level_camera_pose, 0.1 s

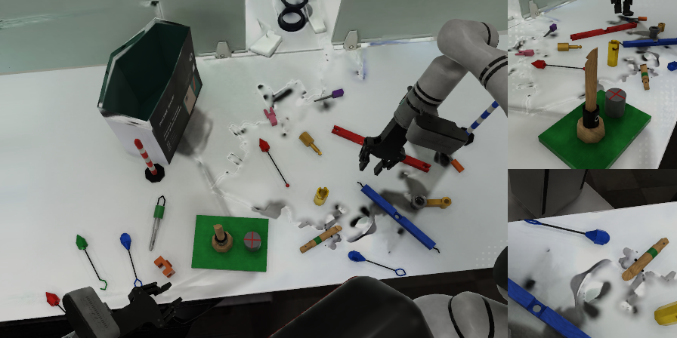R 245 907 356, -31 89 -32, -95 -26 18, 30. L -160 901 91, 62 62 49, 62 0 -78, 30. Camera 1017, 0 93 36, 100 0 0
R561727339469589468405474518030 L460725273562562549562500422030

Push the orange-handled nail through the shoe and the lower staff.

R567728342475592471403477510031 L460725273562562549562500422031
